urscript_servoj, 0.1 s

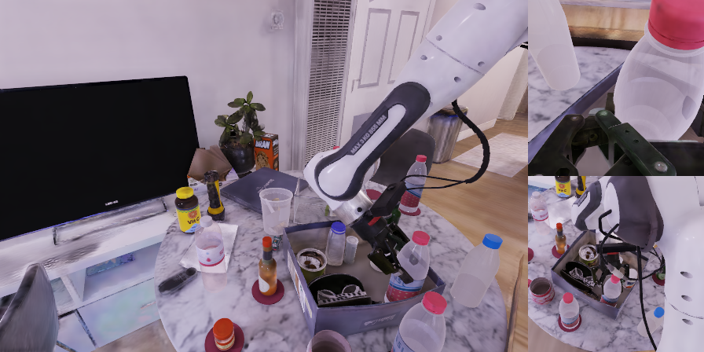R joints 13 35 -3 -113 6 96 1, 342 79 128, -82 -8 -57, -9 100 0, 66. Camera 280 617 600, 63 -63 -46, -71 -70 -2
servoj([0.2311, 0.6185, -0.0583, -1.9776, 0.0983, 1.6678, 0.0113])
rq_move(63)

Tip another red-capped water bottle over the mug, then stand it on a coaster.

servoj([0.2308, 0.5674, -0.0590, -1.9553, 0.0927, 1.5792, -0.0078])
rq_move(180)
